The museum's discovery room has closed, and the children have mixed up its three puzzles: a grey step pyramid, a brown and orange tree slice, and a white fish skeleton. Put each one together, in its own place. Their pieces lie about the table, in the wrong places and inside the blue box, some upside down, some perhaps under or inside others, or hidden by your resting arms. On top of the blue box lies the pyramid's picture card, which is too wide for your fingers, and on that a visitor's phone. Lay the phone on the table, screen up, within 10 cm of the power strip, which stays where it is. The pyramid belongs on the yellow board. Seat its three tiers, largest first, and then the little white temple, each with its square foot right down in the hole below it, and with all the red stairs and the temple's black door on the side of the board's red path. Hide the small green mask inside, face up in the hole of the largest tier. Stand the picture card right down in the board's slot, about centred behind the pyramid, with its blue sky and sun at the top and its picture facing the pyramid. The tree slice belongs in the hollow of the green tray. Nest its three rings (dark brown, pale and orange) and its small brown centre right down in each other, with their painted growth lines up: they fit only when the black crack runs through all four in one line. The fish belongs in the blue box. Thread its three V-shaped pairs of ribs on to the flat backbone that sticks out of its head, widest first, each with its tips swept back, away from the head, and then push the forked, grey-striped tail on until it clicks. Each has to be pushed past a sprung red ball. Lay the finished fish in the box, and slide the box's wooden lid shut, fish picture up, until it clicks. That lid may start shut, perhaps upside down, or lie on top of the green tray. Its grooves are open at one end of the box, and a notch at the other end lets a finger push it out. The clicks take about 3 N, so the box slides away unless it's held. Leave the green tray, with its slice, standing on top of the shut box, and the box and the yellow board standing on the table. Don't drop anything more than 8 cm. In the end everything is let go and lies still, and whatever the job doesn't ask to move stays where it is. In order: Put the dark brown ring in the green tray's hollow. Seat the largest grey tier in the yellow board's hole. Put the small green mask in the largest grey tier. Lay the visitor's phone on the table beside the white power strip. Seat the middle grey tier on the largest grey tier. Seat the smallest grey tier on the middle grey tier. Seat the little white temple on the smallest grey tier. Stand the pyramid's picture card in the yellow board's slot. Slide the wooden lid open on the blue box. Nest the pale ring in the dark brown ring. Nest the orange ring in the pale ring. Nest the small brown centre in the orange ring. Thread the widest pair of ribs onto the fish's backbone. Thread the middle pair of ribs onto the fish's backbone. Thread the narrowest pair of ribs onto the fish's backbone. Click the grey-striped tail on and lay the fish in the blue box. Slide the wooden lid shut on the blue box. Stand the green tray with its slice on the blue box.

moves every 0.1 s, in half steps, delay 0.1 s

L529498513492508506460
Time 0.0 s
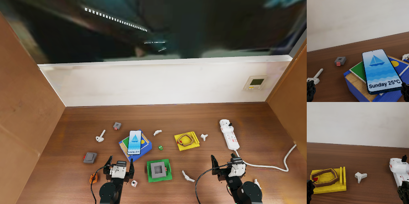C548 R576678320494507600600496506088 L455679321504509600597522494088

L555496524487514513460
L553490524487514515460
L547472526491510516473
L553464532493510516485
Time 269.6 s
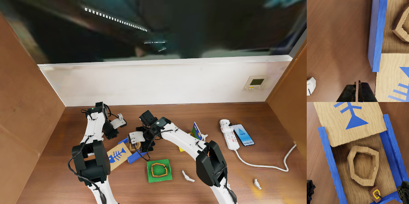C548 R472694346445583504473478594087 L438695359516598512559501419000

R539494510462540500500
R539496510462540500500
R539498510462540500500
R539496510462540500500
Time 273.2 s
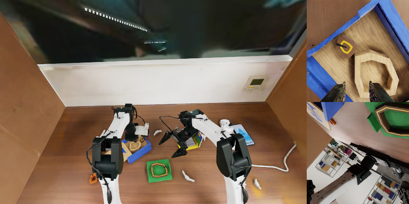C548 R510685331424551460565556448087 L468703357516599500495500400022

R539482484460530494500
R539482484460530496500
R539482484460530496500
R539482482460530496500
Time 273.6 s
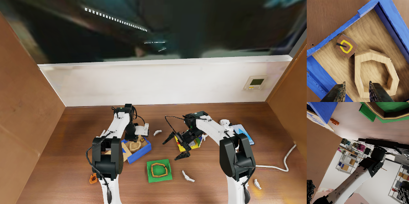C548 R514685329419544460557540428087 L468703357516599500495500400022

R539482482460530496500
R539482482458528496500
R539484482458528496500
R537486484460528496500
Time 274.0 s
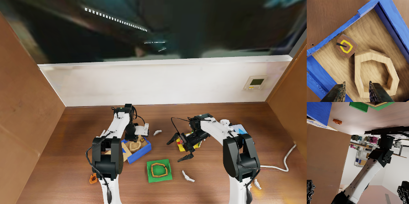C548 R519684327415537463546520414087 L468703357516599500495500400022

R529486487472520495500
R527486487476518497500
R527486485476516497500
R525488485482514497500
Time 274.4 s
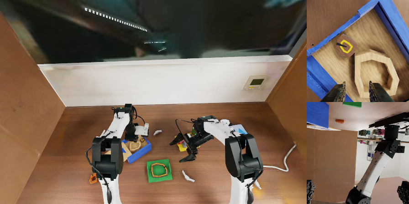C548 R521684326412532465538504407087 L468703357516599500495500400022

R518496489490508496500
R512500491494504496500
R510506494496502496500
R510510494496500496500
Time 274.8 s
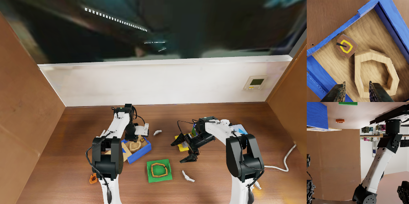C548 R522683326411530466534497406087 L468703357516599500495500400022

R510510494
R510510496
R510510496
R510510496
R512510495
R512510495
R508510496
R508510496
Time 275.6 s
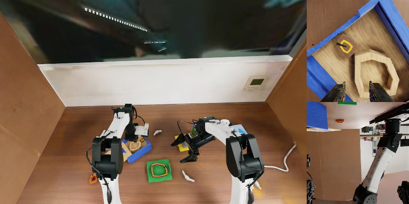C548 R522683325411530466534496406087 L468703357516599500495500400022

R508510496
R508510496
R506508496
R504504498
hold
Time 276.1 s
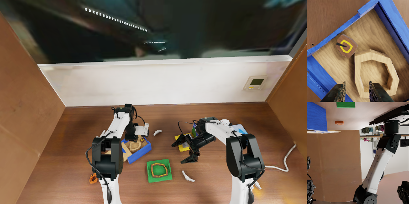C548 R523684325411531466534495406087 L468703357516599500495500400022

hold
hold
hold
L498506500
L498512500
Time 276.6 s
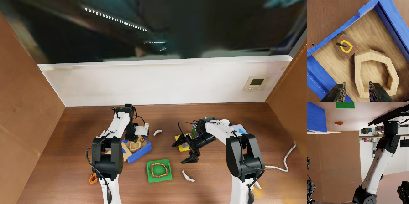C548 R523685325411531466535495406087 L468703358516599500495501400022

L496516500500498500500
L498510500
L496510500
L494512500498496500500
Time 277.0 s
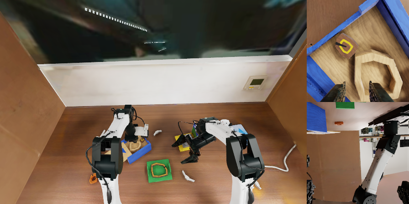C548 R523685325411531466534494406087 L467705358516599500495501400022

L496512500
L500510500
L504510500
L504510498
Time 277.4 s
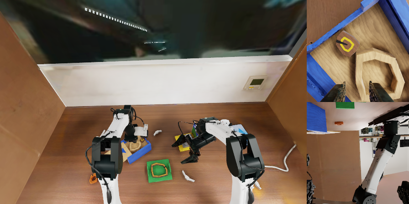C548 R523685325411531466534494406087 L467705358516599501496502400022

L502510498
L504508498
L502508500
L502506500
L504506500
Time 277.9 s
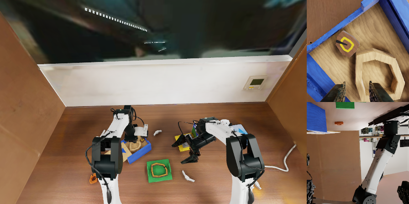C548 R523685325411531466534494406087 L467706358516599501497501400022

L504506500
L502506500
L502506500
L502506500
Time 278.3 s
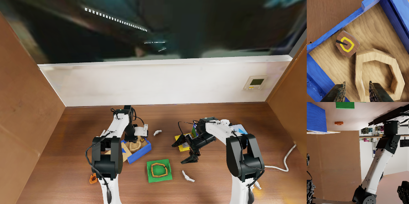C548 R523685325411531466534494406087 L467706358516599500497501400022

hold
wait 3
L502508500
L502514500502502500500
L504520498
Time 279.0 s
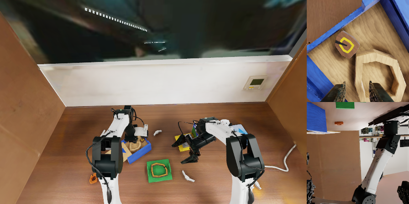C548 R523685325411531466534494406087 L467707358516599500497500400022

L504524492
L504518492
L506516492
L510518494496504500500
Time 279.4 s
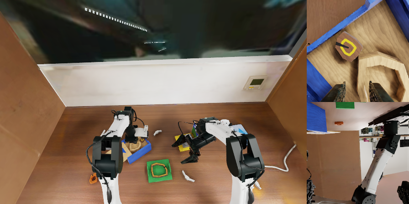C548 R523685325411531466534494406087 L467709359516599502497502400022

L506516494
L504514494498502500500
L504508496
L504504494
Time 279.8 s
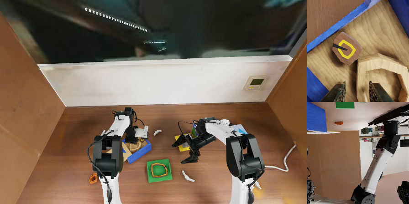C548 R523685325411531466534494406087 L467711358516599500497501400022

L504504494
L504502494
L504502494
L504502496
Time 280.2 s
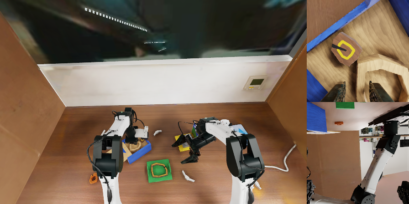C548 R523685325411531466534494406087 L467711358516599500497501400022

L504498498
L504496500
L504496500
hold
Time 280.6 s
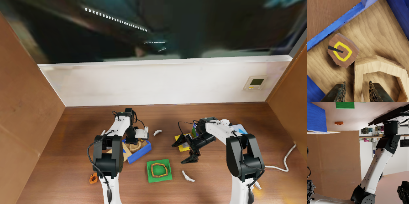C548 R523685325411531466534494406087 L467712358516599500497500400022

hold
hold
hold
L500498500500500500478
L500496500500500500478
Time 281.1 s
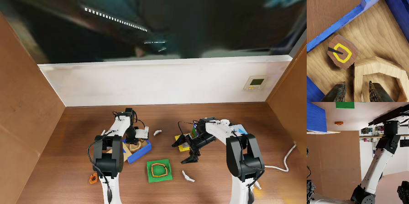C548 R523685325411531466534494406087 L467712358516599500497500400015

L500498500500500500493
L500498500500500500493
L500498500500500500493
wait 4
R492502498502498502500 L500470510508500500493
R486502495504496502500 L501442518516500499493
R476498491 L501430514514500499493
R469494487 L500422510512500499493
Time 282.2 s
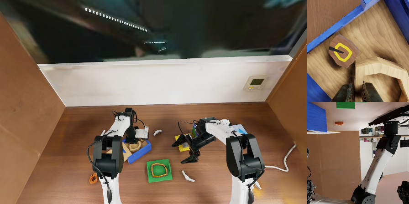C548 R523685325411531466535496406087 L467710358516599500497501400008

R467494481496500500500 L501424512512500499493
R473494477490504500500 L503430512510500500493
R483488479490504500500 L499430514510502496493
R489482480494502500500 L495428514512502493493
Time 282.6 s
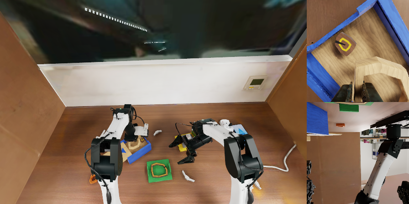C548 R520687325411531466534496406087 L467702357517599501497501400008

R491480482 L498436508521510485493
R491480482 L502444500531518479493
R491482482 L511448485537522474493
R491482482 L519458471535526472493
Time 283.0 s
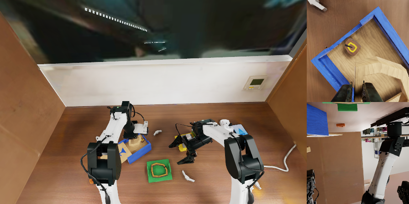C548 R519687325411531467533493406087 L469695357522597507493509401008

R493484488 L528466465533528472493
R496492494 L532470462533528472493
L534474460533528470493
L536476460533528470493
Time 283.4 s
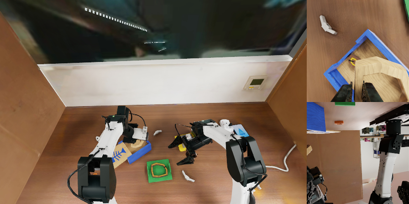C548 R518685323411531466534495406087 L474689353537590522482530406008

L544478458533532470493
L554480454533534470493
L554480454533534470493
L552480454533532468493
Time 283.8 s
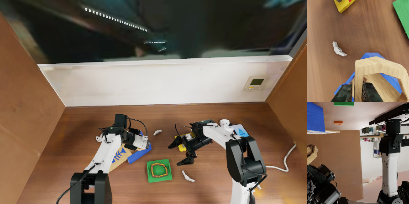C548 R518685323411531466534494406087 L480686347553579532475550417008

L552482452533532468493
L552484450531532469493
L552486448531532469493
L550486448531532469493
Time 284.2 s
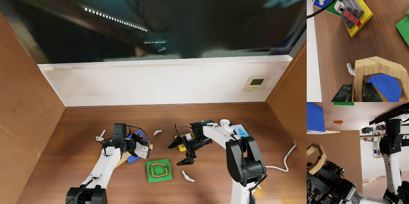C548 R518685323411531466534494406087 L488684340570560538473571435008

L548488446527532469493
L548488446523530467493
L548488446523530467493
L546490444523530469493
